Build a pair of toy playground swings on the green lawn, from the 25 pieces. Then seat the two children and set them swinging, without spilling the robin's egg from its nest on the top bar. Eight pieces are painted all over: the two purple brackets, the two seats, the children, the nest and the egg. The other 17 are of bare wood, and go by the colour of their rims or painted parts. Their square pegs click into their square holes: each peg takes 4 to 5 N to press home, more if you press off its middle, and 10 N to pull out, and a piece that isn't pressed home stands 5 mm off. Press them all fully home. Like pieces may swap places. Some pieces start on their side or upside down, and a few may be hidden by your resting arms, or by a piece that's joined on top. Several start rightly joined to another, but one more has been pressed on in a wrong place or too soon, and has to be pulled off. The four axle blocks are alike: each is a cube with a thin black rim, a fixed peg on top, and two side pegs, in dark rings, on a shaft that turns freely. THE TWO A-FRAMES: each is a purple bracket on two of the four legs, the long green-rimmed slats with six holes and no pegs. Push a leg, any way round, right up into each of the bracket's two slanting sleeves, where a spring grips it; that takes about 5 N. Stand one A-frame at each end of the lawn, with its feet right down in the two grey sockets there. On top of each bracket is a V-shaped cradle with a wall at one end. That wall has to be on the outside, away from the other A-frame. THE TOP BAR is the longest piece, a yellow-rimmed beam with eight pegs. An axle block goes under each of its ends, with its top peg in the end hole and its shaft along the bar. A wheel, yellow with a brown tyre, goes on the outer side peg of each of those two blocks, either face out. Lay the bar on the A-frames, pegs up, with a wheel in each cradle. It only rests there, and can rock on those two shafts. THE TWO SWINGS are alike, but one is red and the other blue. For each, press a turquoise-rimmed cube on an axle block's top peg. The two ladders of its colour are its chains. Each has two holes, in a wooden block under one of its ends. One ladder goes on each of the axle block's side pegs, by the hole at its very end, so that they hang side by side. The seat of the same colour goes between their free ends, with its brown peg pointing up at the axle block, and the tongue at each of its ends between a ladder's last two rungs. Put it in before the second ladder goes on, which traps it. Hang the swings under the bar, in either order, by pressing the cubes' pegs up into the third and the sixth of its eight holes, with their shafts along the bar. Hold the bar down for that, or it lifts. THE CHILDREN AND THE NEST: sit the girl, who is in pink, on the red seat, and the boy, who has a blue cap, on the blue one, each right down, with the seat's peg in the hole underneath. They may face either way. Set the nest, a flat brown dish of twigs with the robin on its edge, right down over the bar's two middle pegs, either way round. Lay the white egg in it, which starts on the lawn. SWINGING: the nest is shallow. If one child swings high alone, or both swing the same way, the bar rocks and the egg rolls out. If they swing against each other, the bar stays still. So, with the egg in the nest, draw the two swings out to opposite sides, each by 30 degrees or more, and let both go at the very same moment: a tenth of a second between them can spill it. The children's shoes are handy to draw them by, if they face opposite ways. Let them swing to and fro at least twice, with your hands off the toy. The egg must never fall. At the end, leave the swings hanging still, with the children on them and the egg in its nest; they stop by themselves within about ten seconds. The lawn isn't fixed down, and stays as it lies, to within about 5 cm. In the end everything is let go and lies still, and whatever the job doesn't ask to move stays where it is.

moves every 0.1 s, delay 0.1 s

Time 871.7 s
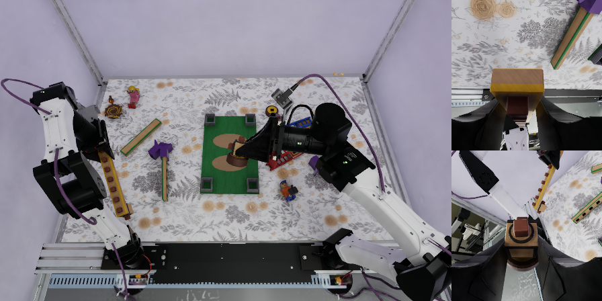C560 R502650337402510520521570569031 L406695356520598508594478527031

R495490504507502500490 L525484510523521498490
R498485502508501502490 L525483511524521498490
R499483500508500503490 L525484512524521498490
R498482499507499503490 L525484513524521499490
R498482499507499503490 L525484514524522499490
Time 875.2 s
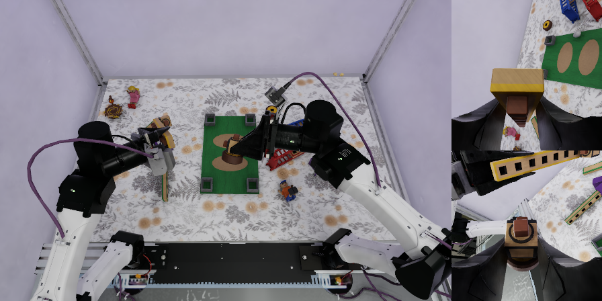C560 R501649338403510523523567571031 L464653349580521556519580444031

R500495499 L529467506537517500490
R500495499 L529466504538517499490
R500495499 L529467502538517499490
R500495499 L529469501538517498490
R500495499 L528470500538516498490
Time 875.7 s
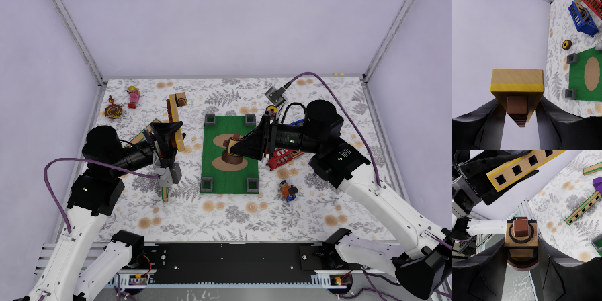C560 R501649338403509523523566571031 L472649349589507546509595468031

R500495499 L528472499538516498490
R500496499 L527473498538515497490
R500496499 L526473496539515497490
R500496499 L524474495539514496490
R500496499 L523474493539514496490
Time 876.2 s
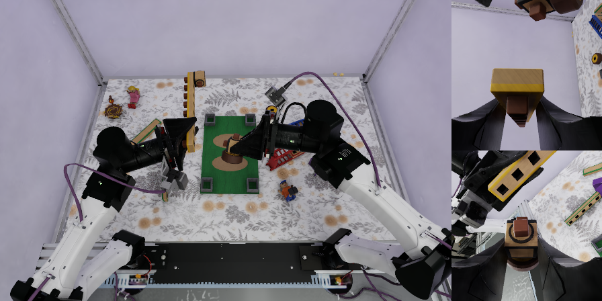C560 R501649338403509523523566571031 L481646350595496531505600498031

R500496499 L522475492539514495490
R500496499 L521476490539514495490
R500497499 L520478489539513494490
R500498499 L519480487539512494490
L517483487539512493490
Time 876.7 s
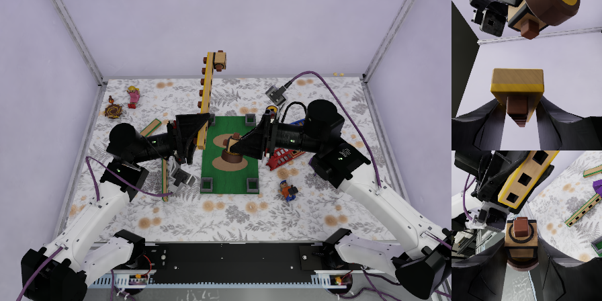C560 R501648338403508523523566572031 L489644352598488515508596527031

L515481484539512493490
L510484485532509493490
L508486484531508493490
L507486483530508493490
L507489486528507493490
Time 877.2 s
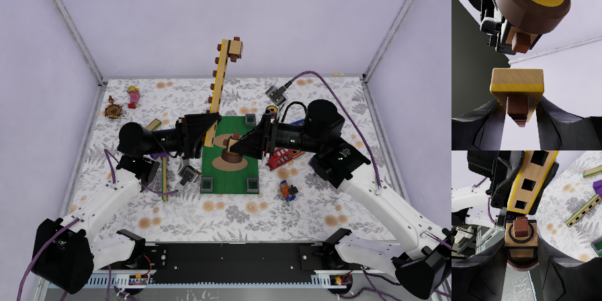C560 R501648338403508523522566572031 L493641351598482500515584553031

L507492487524506494490
L507489486522505494490
L507487485521505494490
L505488488517504494490
L502487490514502495490
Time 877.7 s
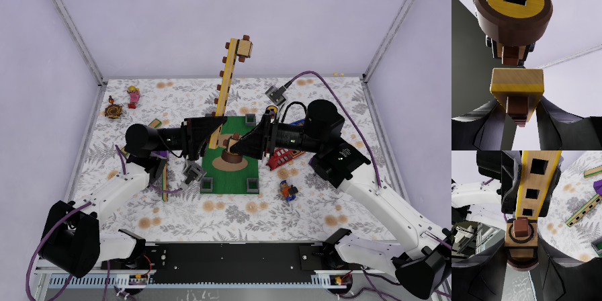C560 R501648338403508522522566572031 L497642350598481491520575563031

L500487491512501495490
L499487491511501495490
L499487491510501495490
L499487491510501495490
L499488492509501496490
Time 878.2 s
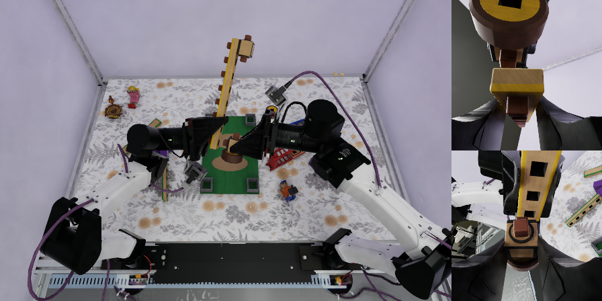C560 R501648338403508522522566572031 L497642349598481491521573565031

L499488492509501496490
L500488492509501496490
L499488492509501496490
L499488493509501496490
L499488493509501496490
L499488493509501495490
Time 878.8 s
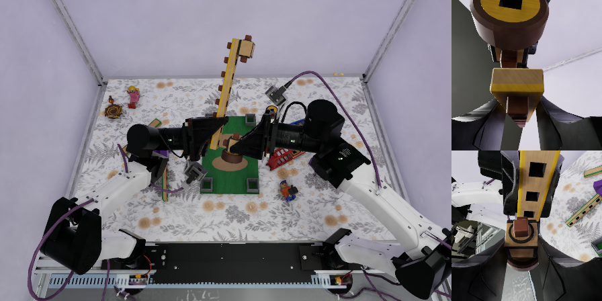C560 R501648338403508522522566572031 L497641349598481490521573565031

L499488493508501495490
L499488493508501495490
L500490494508501496490
L500490494507501496490
L500490495507501496490
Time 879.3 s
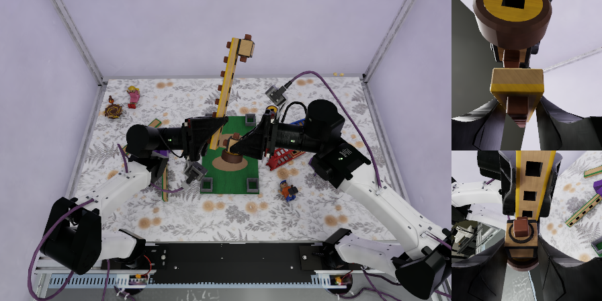C560 R501648338403508522522566572031 L497641349598481490521572566031

L500491495507501496490
L500490495507501496490
L500490495507501496490
L500490495507501496490
L500491495507501496490
L500491495507501496490
L500491495506501496490
L499491494506501497490
L499491494506501497490
L500491494506501497490
